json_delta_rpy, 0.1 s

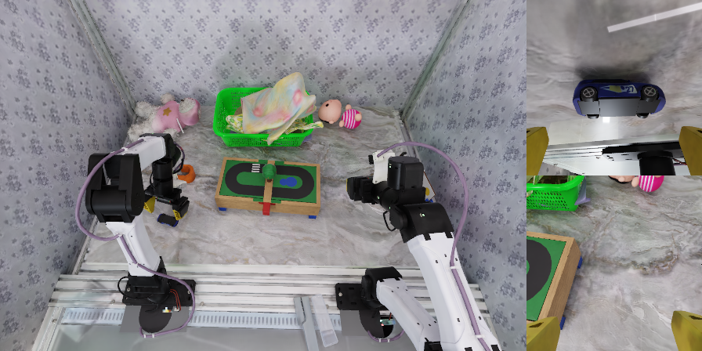R 252 -272 224, 76 8 -64, 11 -99 1, 70. L 226 325 51, -44 12 -89, -26 -97 0, 87. Camera -171 -8 869, 56 2 -83, 3 -100 -1

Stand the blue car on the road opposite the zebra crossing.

{"left": {"position": {"x": -1.9, "y": 0.7, "z": -3.6}}}
